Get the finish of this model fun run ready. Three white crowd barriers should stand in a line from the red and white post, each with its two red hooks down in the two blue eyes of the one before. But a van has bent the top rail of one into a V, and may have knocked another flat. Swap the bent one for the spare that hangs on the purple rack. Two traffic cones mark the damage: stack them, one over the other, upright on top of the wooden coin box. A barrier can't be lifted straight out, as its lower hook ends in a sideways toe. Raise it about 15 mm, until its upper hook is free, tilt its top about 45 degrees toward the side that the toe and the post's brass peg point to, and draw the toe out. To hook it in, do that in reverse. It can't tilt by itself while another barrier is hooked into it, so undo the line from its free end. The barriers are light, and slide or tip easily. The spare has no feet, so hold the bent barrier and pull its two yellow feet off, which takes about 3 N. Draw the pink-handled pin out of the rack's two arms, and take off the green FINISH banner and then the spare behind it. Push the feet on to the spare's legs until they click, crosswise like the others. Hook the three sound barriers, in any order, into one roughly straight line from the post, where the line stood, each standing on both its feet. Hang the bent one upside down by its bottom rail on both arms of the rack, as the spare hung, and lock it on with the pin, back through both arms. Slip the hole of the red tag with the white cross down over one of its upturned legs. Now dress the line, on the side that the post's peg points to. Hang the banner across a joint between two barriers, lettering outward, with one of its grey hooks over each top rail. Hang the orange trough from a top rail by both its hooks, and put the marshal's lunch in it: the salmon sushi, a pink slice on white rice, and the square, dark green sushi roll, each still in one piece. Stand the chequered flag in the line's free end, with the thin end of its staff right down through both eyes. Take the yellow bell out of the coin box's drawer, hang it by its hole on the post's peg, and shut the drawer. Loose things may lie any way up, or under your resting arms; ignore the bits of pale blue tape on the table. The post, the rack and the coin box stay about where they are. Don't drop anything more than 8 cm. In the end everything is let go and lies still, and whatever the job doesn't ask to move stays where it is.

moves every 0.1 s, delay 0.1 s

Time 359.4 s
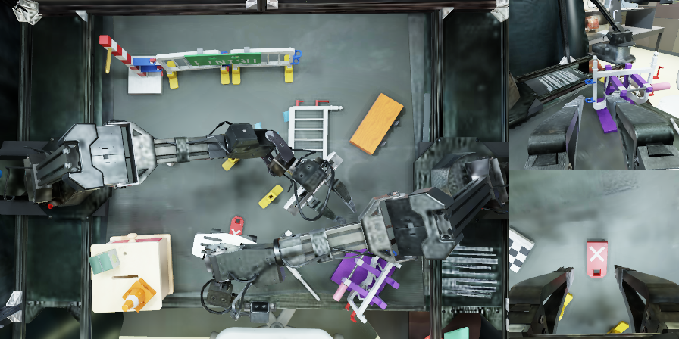C589 R483705211501600505598500482045 L548674229575497434434493425021

R499496500
R499497500
R499498500
hold
hold
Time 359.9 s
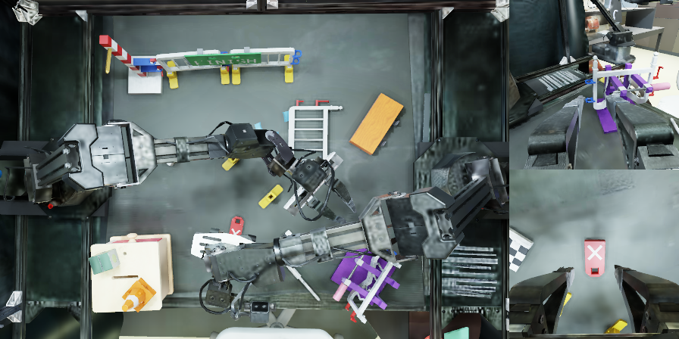C589 R482704211500600505598501482045 L548674229575497434434493425021

hold
R502513502500500499500
R504527503
R505534503
R505536502500500497500
R506534502501500496500
R508533501501500495500
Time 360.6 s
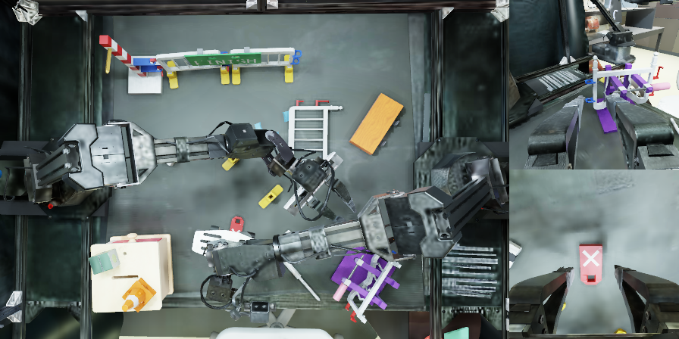C589 R481710211498600504598503482045 L548674229575497434434493425021

R508525501501500496500
R508519501501500496500
R506514499500500497500
R504511498500500498500
R505512498500500498460
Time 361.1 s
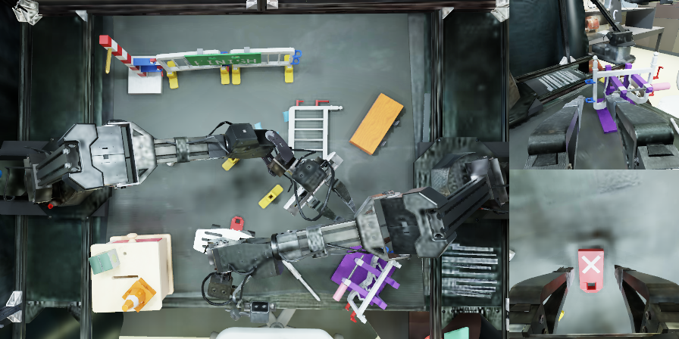C589 R481714211498600504598503482045 L548674229575497434434493425021

R505512498500499497460
R506511498501499497469
R506512499501500497489
R506512498
R505512499
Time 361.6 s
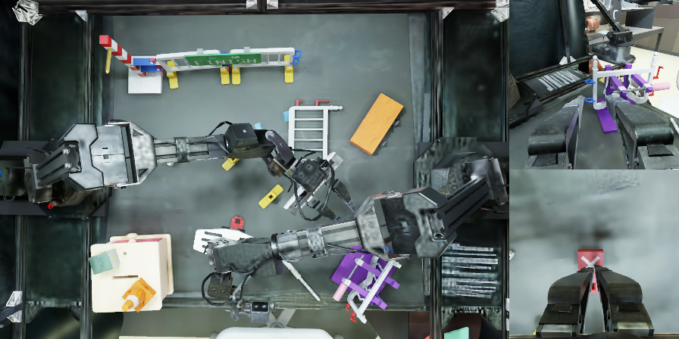C589 R481714211498600504598503482000 L548674229575497434434493425021

R505512499
R505497497500499498500
R505482495
R503476494500499500500
R511473487500495500500
R521475480500491499500
R527479476500490497500
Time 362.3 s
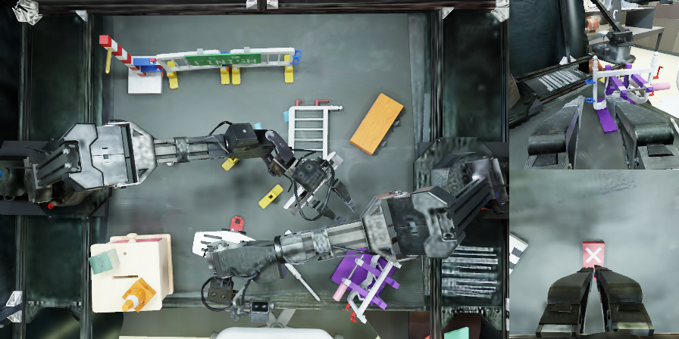C589 R482706210498600504599503484000 L548674229575497434434493425021

R531483475501489497500
R533485475501488497500
R534485475501487498500
R525492481501491498500
R526492484501491498500
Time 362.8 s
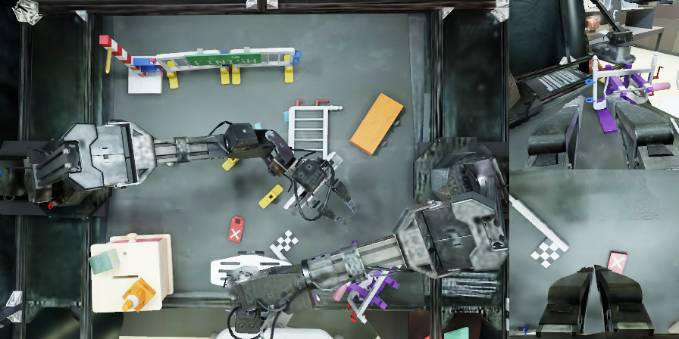C589 R493695200497600504600503500000 L548674229575497434434493425021

R532491484501489497500
R536487481501488498500
R528494484501491498500
R529495486501491497500
R534494488501489497500
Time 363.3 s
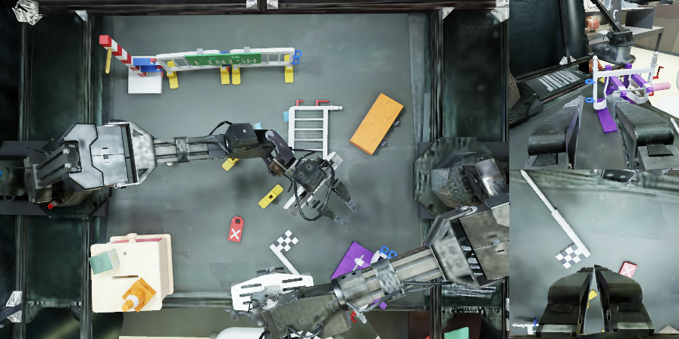C589 R504688194496600504599503514000 L548674229575497434434493425021

R540491485501487497500
R530496488501490497500
R532498490501490497500
R537498492502489497500
R542494489502487497500
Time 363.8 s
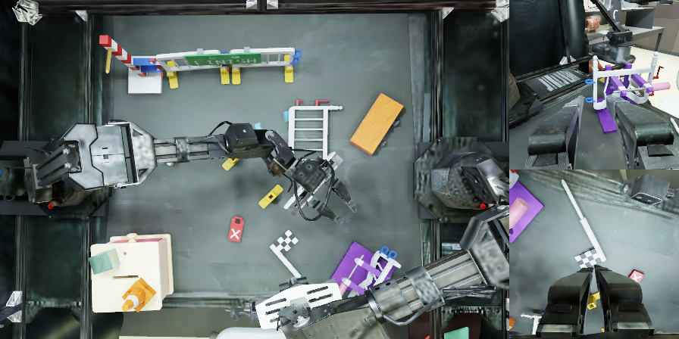C589 R516682190496600503596503529000 L548674229575497434434493425021

R531500490501490497500
R532501493501490497500
R537501496502489497500
R543499495502487497500
R533503494502490497500
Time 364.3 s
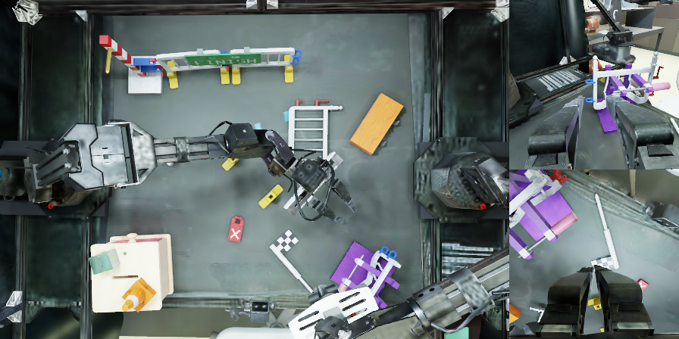C589 R530676187495600502590503543000 L548674229575497434434493425021

R533505498502490497500
R539505501503488496500
R544503500503486497500
R532506499503490497500
R533509503503490496500
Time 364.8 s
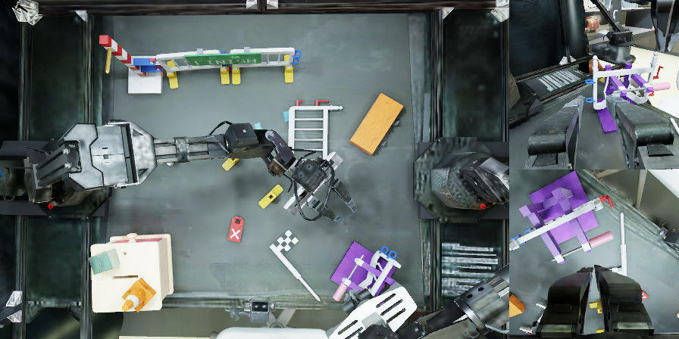C589 R544672186494600501582504558000 L548674229575497434434493425021

R538509506503488496500
R545508507503485496500
R533510504503489496500
R532512507503490496500
R535513509504488496500
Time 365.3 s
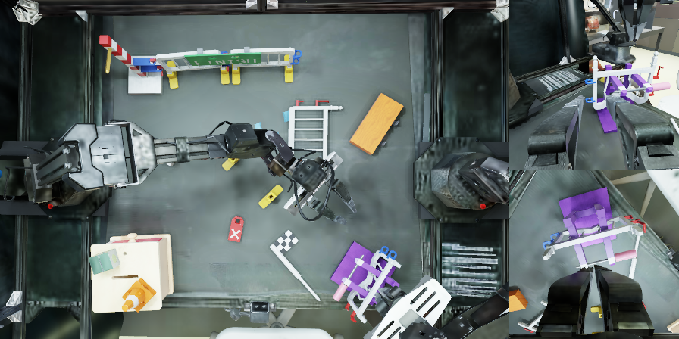C589 R558670188494600500571504570000 L548674229575497434434493425021

R537513509503487496500
R532513508504489496500
R526514508504492496500
R522515507504493496500
R519515507504493496500
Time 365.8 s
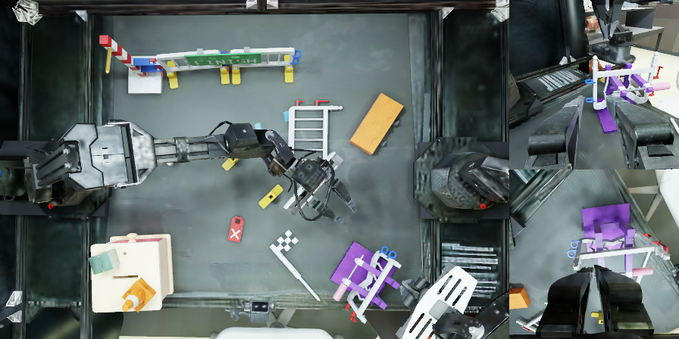C589 R570670192494600499560504580000 L548674229575497434434493425021

R517514506504494496500
R515514505504495496500
R514514504504495497500
R513514504504496497500
R511514504505496496500
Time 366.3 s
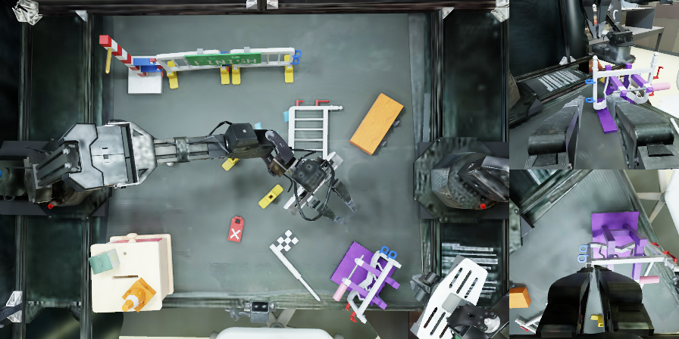C589 R575671194493600499555505583000 L548674229575497434434493425021

R508514502505497496500
R506514502505498496500
R504513501505499496500
R502512500504499497500
R502511500504499497500
R503511500504499497500
R503512500504499496500
R503512500504499496500
R503511500504499496500
R502511500504500497500
R503511499504499497500
R503512500504499497500
R503511500504499497500
R503511500504499496500
R503512500504499496500
R503512500504500496500
R502511500504500497500
R503512500504500496500
R503511500504499497500
R502511500504499497500
R503512500504500496500
R503511500504500496500
R503511500504500497500
R503511499504499497500
R502512499504499497500
R503512500504499496500
R503511500504500496500
R503511500504500496500
R503511500504500497500
R502502498504499496530 L500500502
R501493496506499495530 L501500503
R501486496505499495521 L501500504
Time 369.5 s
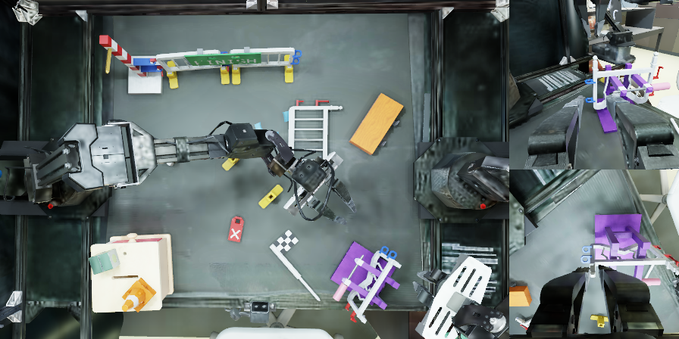C589 R576669195494600499553504585017 L548674229575497434434493425021

R502486496504499496500 L501500503
R502489497504499497500 L501500502
R502493496504499497500 L501499501
R501495497504499497500
R501498497503499497500 L500500500
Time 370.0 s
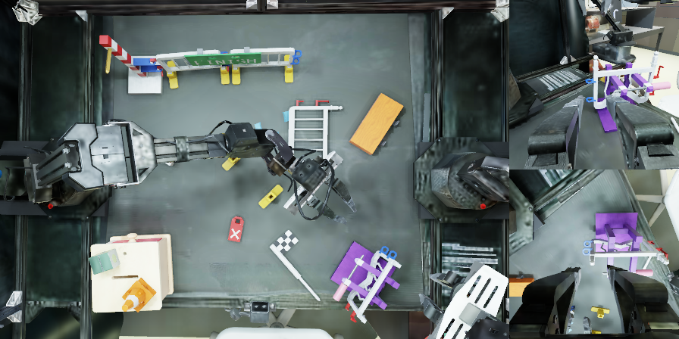C589 R576660194495600501553502585029 L548674230575498434434493425021

R501500497504499497500
R501500496503500497500
R501501496504499497500 L500500499
R500502496504499497500
R501505496503499497500
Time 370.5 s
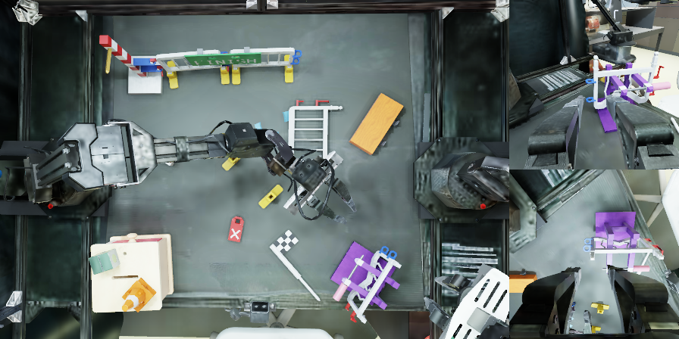C589 R576656194495600501553502585029 L548674230575497434434493425021

R501508496503499497500
R501509497503500497500
R501509499503500497500
R500509498503500497500
R501509498503500497500
R501510498504500497500
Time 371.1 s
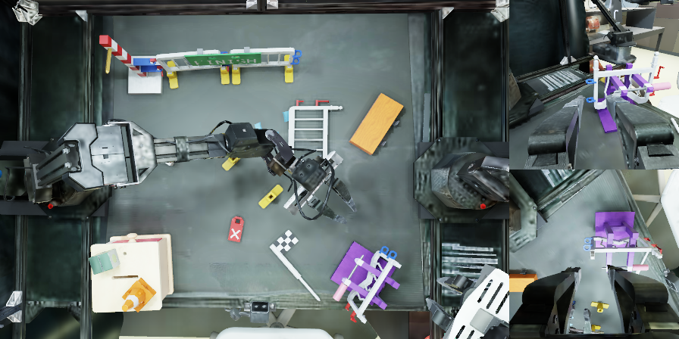C589 R577655195494600500553503585029 L548674230576497435435493425021

R501510498504500497500
R500510497503500497500
R500510498503500497500
R500510498504500497500
R501511497504500496500
R500511497504500496500
R500511497504500497500
R500510497503500497500
R500510498504500497500
R500511498504500497500
R500511497504500497500
R500511497504500497500
R500511498504500496500
R501510498504500497500
R500511497504500497500
R500511497503500497500
R500511497504500497500
R500510497504500497500
R500511498504500496500
R500511497503500496500
R501510497503500497500
R500511497504500497500
R500511498504500497500
R497512495504505496516 L501489510501499498500
R493514493503510495516 L502476518501497496500
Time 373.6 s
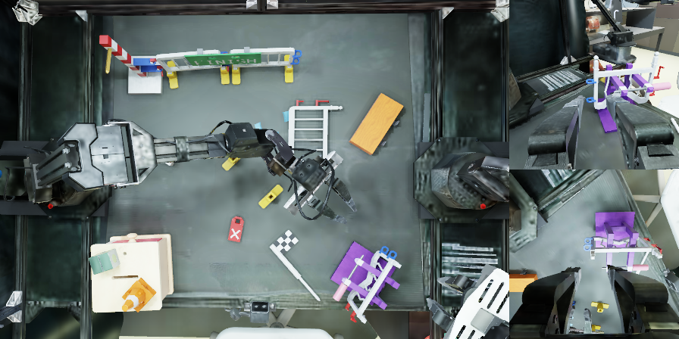C589 R577655195495600500553503584033 L548674230575497434434493425021

R490514492503512495509 L502468525501496494500
R490514492502514495500 L502466534501494494500
R490514492502514495500 L501466537501494494500
R490513492502514495500 L500466538501493494500
R493512493502510496500 L499475527501495496500
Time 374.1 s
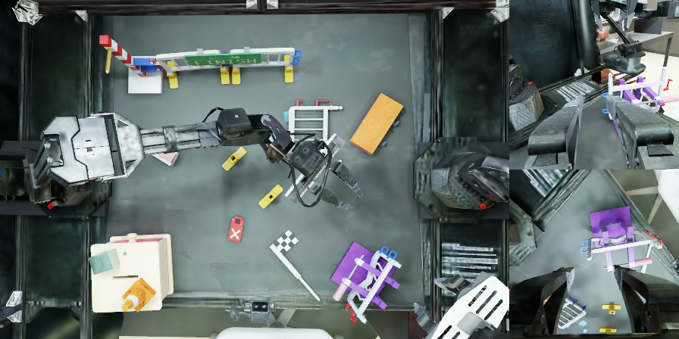C589 R573656192498600500568502573045 L548662239579493439438500421021

R493513494502510496500 L498476526501495496500
R492513493502512496500 L497475528501495496500
R490514493502515495500 L495472534501494496500
R492513494502510495500 L496479528501495497500
R493512494502510496500 L495480528501495497500
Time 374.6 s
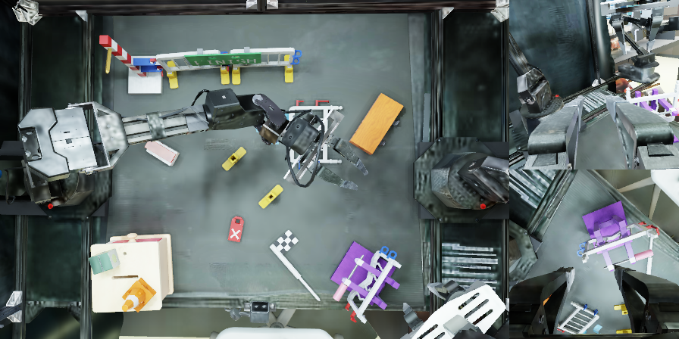C589 R570658191500600499580501560045 L546650250582488444444505417021

R492513494502512495500 L493478528501495497500
R490514493501514495500 L492473533501494496500
R492513495502510495500 L494482527501495497500
R492513495502510496500 L493483527500495498500
R492514494502512495500 L491480526501495497500
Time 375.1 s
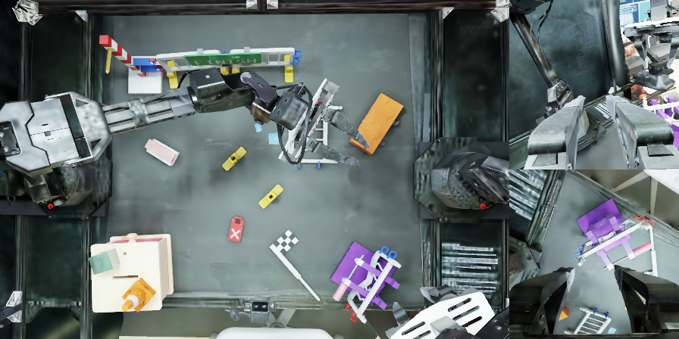C589 R566659189502600498589499546045 L544639260584484449450510414021

R490514493501514495500 L488475532501493496500
R492513495501510496500 L491484526501495498500
R492513495502510495500 L491485525501495498500
R491514494502513495500 L489482527501494497500
R490514494501515495500 L486475531501493496500
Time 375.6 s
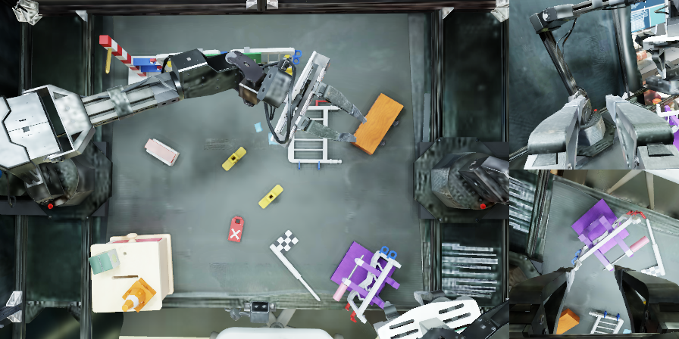C589 R562660188504600496595497530045 L539629269586480454456515411021

R492513495501510496500 L490485525501495498500
R490514495501513495500 L488488524501495499500
R487516494501518494500 L486490526500494499500
R483518494501521493500 L489493520500495500500
R482518494501522493500 L495500515499497501500
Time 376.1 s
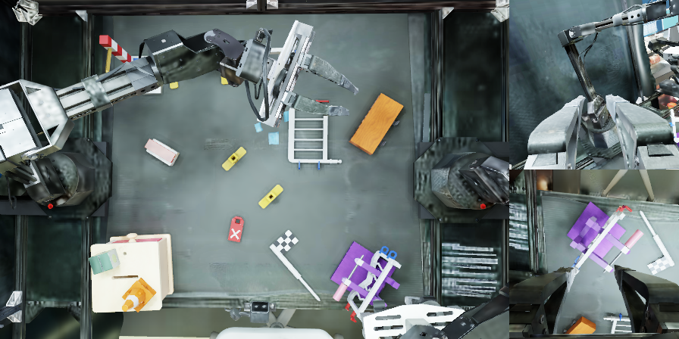C589 R558662187506600493600494507045 L534619278588476459463519409021

R483518494501522493500 L501507507
R483518495501522493500 L503508504
R482518495501522493500 L503508504
R482518496500522493500 L503509504
R482518496500522493500 L502509504
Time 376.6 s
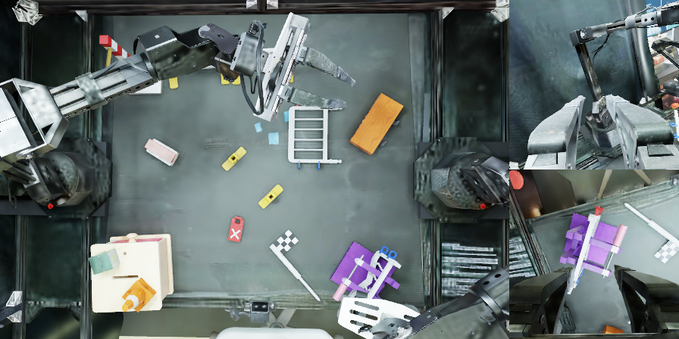C589 R550666186510599489596488474045 L533618279589476460465520409021

R482518496500522493500 L502508504
R482519497501522493500 L502508505
R482519497501522493500 L502508504
R481519498500522493500 L502508505
R481519498500522492500 L502508505
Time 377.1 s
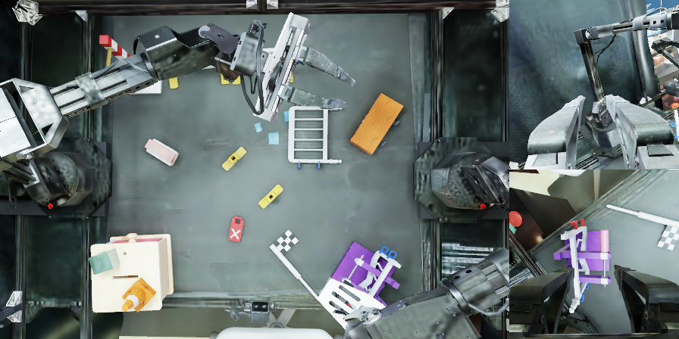C589 R542670186512598484580481443045 L533618279589476460465520409021

R481518499500522492500 L502508505
R481519500500522492500 L502508504
R481519500500522493500 L502508502
R481520500500522493500 L502507503
R482519501500520493500 L501505502
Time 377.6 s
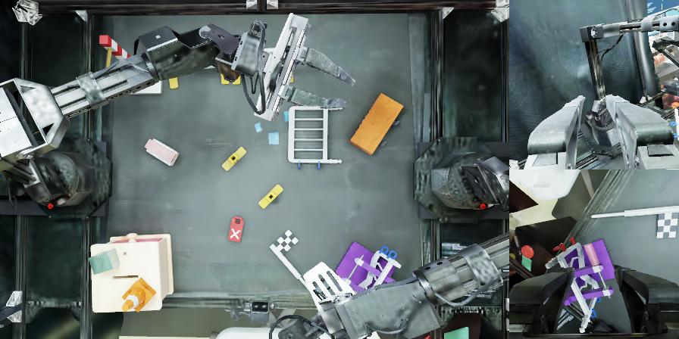C589 R534673187513597478554475420045 L533619280589477461465519408021

R484518501500517493500 L501503502
R487517501500514493500 L501503502
R492514499500508495500 L501504502
R493514500500507496500 L501503501
R493514500500508496500 L501503501
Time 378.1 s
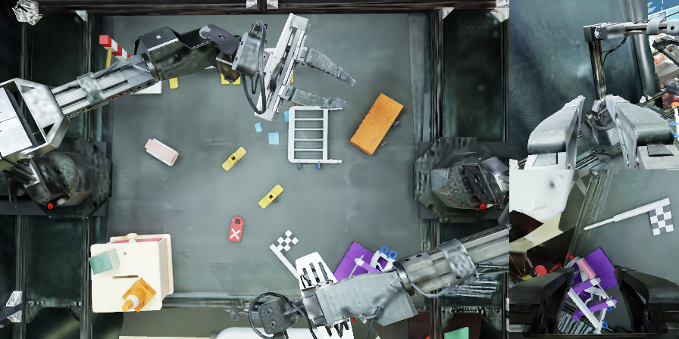C589 R529676189513596474534471411045 L533619280589477461465519408021

R492514500501509495500 L501503501
R492514500501509495500 L501503501
R492515501500509495500 L501503501
R495514501500506496500 L500502501
R497512499500503497500
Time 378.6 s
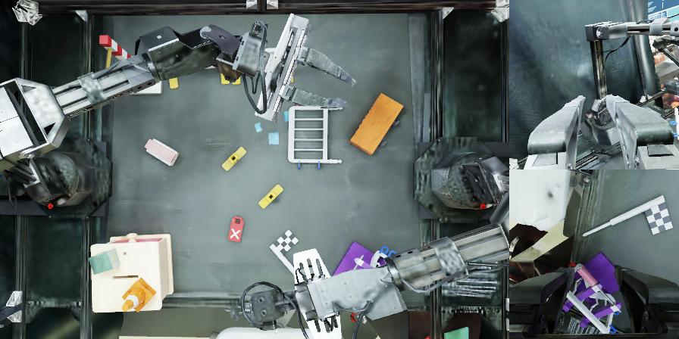C589 R526678189513595472522470407045 L533620280589477461465518408021

R500512499501502497500
R499511499501501497500
R500511499501501497500
R500511499501501497500
R500511499501500497500
R500511499501500497500
R500511499501500497500
R500511499501501497500
R501511498501501497500
R500511499501500497500
R501511499501500497500
R501511499501500497500
R500511499501500497500
R500511499501500497500
R501511499501500497500
R501511499501501497500
R501511499501500497500
R500511499501500497500
R501511499501500497500
R501512499501500497500
R500511499501501497500
R501512499501500497500
R500512499501500497500
R500511499
R493515500500508495500
R487518503500516493500
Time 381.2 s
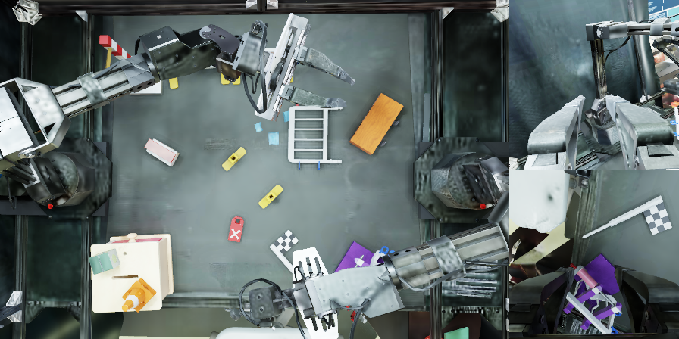C589 R525678190513595472519469407045 L533620280589477461465518408021

R482520505500521492500
R481521506500522491500
R481521506500522491500
R481521506499521492500
R481520507499521492500
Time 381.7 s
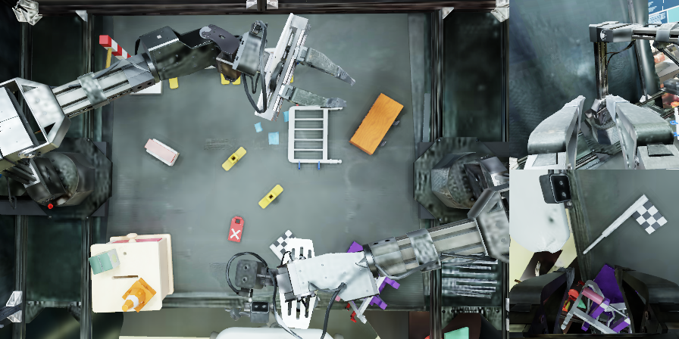C589 R519683193512593467487468406045 L533620280589477461465518408021

R481521508499521492500
R482522508499522491500
R482522509499522491500
R482522509499521491500
R482521510499521491500
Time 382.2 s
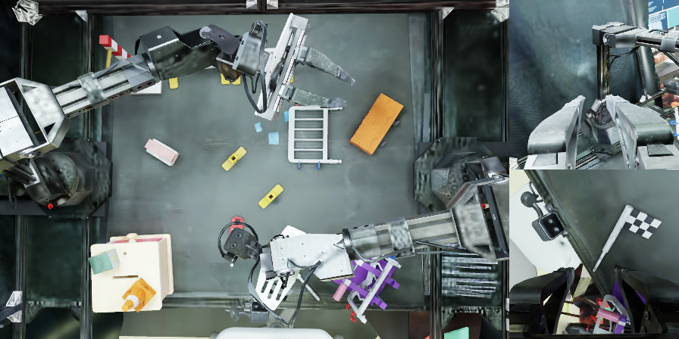C589 R511687196509592461454469417045 L533620280589477461465518408021

R483523511499521491500
R483522511498521491500
R483522511498521491500
R483522512498521490500
R483522513498521490500
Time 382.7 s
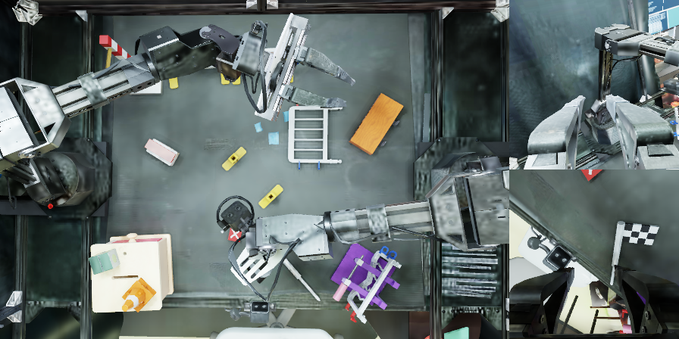C589 R504692201505590456426474438045 L533620280589477461465518408021

R484523514498521490500
R485523514498521491500
R485523514498521491500
R484523515498522491500
R485524515498521490500
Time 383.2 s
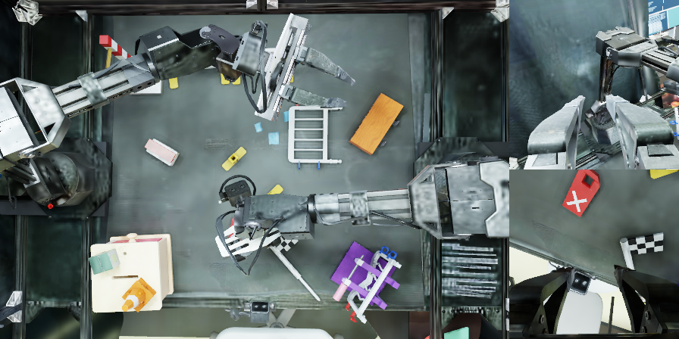C589 R497698207500588452408482467045 L533620280589477461465518408021

R486524516497521490500
R487524516497521490500
R488523516497520490500
R490521514497517491500
R493520510498514493500
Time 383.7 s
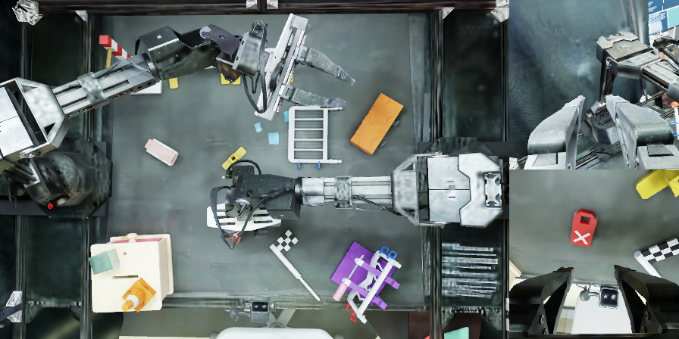C589 R491703213494586449400492498045 L533620280589477461465518408021

R495518509498511494500
R497517507499509494500
R497516507499508494500
R497516507499508495500
R498516506498507495500
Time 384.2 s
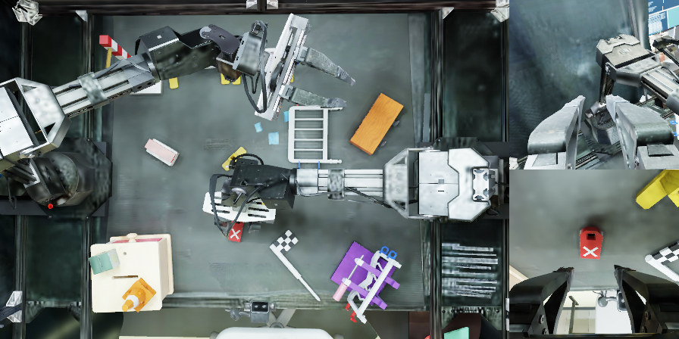C589 R488706217491585448401498513045 L533620280589477461465518408021

R499513504499505496500
R501513502499503496500
R503510499500501497500
R504508497
R504508497
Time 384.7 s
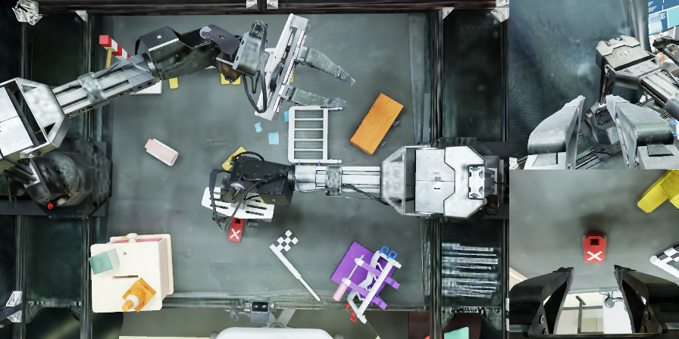C589 R487706218490585447402500518045 L533620280589477461465518408021

R504508497
R504508498
R504508497
R504508498
R504508499
R504508499
R504508498
R503507499
R503506498
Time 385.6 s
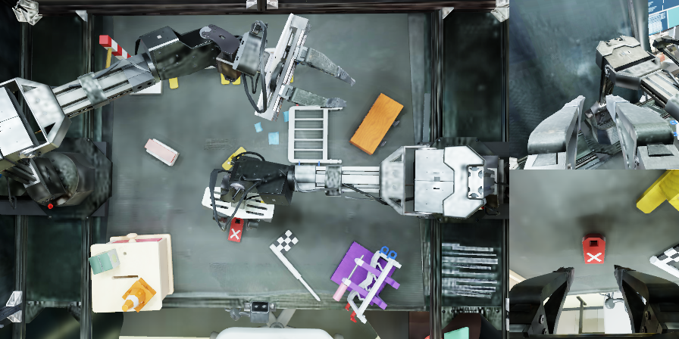C589 R487707218491585448402501519045 L533620280589477461465518408021

R502503499
R501502499
R501501499
R501501499
R501501498
R501501498
R501501498
R501501499
R501501498
R501501498
hold
R501501499
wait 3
R501511494
R502522487
R497522485500499501500
